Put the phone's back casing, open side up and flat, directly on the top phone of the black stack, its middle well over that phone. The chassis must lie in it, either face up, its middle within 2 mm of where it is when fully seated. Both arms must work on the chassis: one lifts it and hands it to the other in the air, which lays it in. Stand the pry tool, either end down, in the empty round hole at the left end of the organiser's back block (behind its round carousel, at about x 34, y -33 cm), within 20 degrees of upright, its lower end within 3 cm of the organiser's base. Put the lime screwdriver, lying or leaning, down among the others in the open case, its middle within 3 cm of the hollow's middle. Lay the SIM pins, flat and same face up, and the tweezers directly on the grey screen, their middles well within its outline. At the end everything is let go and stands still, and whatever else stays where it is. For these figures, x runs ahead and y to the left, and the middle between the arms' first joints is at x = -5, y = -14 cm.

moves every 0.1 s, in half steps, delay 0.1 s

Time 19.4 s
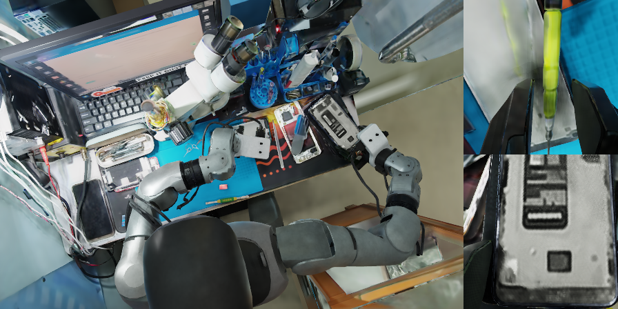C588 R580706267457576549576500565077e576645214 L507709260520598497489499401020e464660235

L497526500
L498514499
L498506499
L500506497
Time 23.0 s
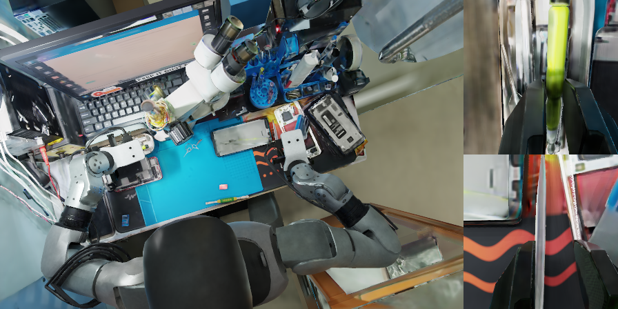C588 R537708260490586549598500521023e573651211 L434709257521595523532515407010e421652202

R487500491 L492502501
R489498495 L493500500
R490498497 L491500499
R490498497 L493498500
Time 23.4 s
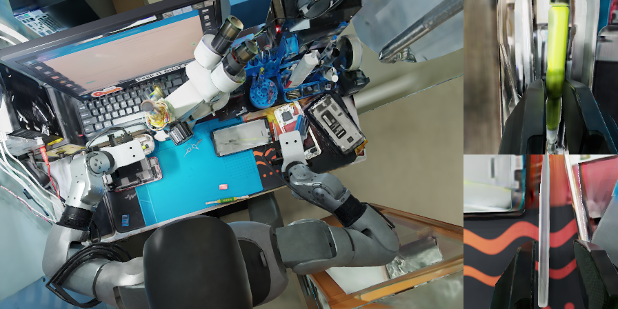C588 R536708259490587548598500521023e573652211 L434710257521595523532515407010e421652202

R490496497 L493496500
R491496499 L493498500
R491496499 L496498499
R496498499 L496498499
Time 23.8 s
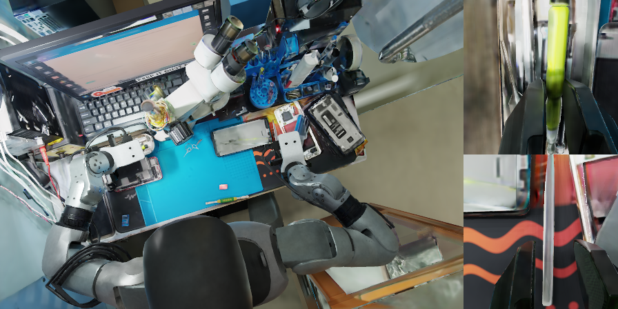C588 R535708259489587548598501521023e573652211 L433710257520595523532516407010e421652202

hold
hold
hold
hold
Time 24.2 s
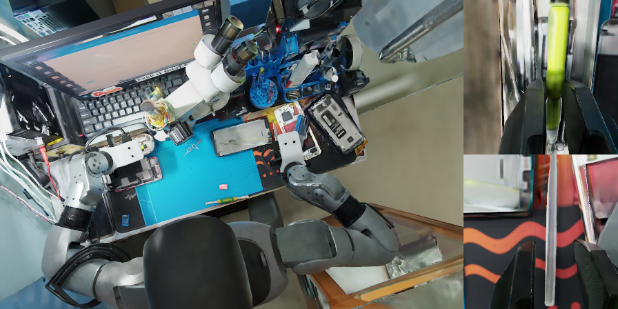C588 R535708259489587548598501521023e573652211 L433710257520595523533516407010e421652202

L500500500500500500514
L500500500500500500511
L502500501500500500507
hold
hold
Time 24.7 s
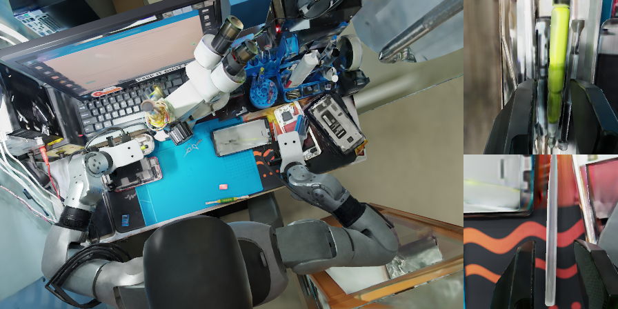C588 R535708259489587548598501521023e573652211 L433710257520595523533516407020e421652202

hold
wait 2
L502494501
L500486500
L500470500
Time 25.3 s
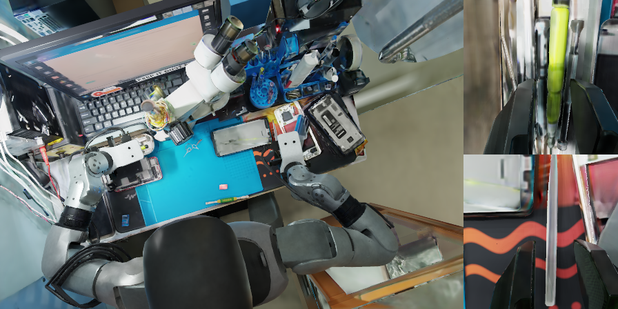C588 R535708259489587548598501521023e573652211 L433709257520595523532516407020e420651201

L499456502
L518446486515514493500
L537440465529528486500
L578456460538522463500
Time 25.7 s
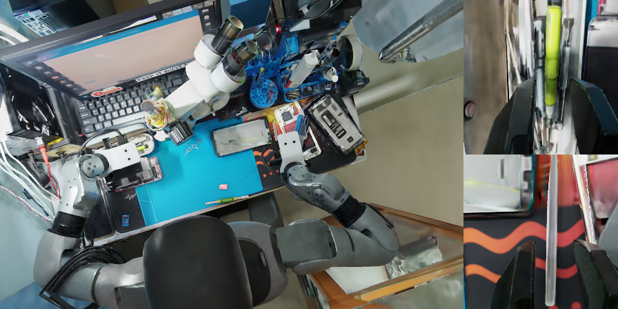C588 R535708259489587548598501521023e573652211 L433702252522594526528519406020e419647197

L613468475544510441500
R501514498 L625484503537490431508
R502528494 L619490523529476432508
R505538496501502498500 L607510536512460438505e536594487
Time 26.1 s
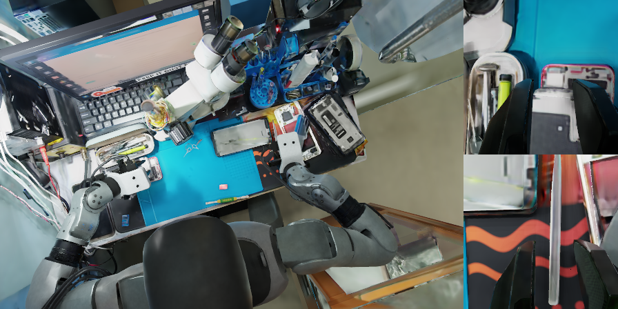C588 R534710258487587547598503521023e572653210 L453699250552572546539527412027e421649187

R506540499 L594534530497450442500e551602490
R506530499 L570544530485444455500
R506516502 L552550527481444464500
R505506503 L534544514480458476500
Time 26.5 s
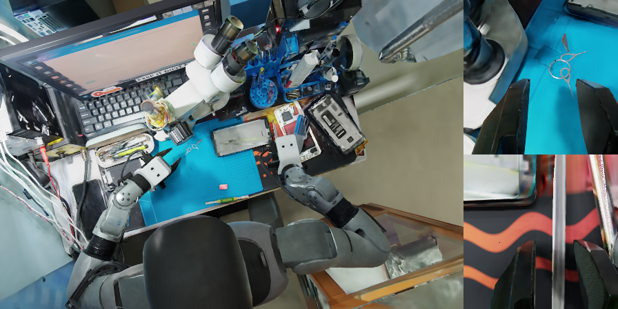C588 R535715258489587547598502520023e571655209 L468705257555556562571508430028e429664186

R503504502 L524532507486470485500
R503502502 L513520499489486495500
R503502502 L510510497495494497500
R504502501 L506506495
